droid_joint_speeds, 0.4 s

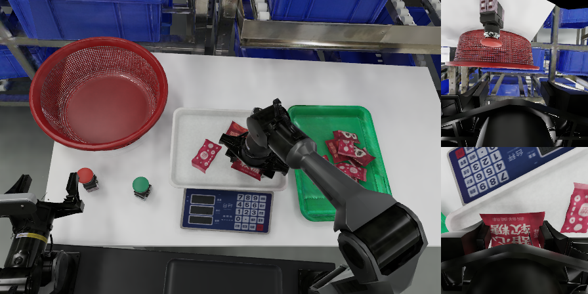R joints 35 99 -70 1 66 57, 262 -114 131, 3 -1 -100, 38 92 0, 60. L joints 3 0 3 6 21 -9, 174 320 149, 95 12 -30, -14 99 -5, 86. Camera -26 4 857, 41 -6 -91, 7 -99 10

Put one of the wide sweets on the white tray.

[0.02, 0.04, 0.00, 0.00, -0.02, 0.01, 0.37, 0.00, 0.00, 0.00, 0.00, 0.00, 0.00, 0.00]
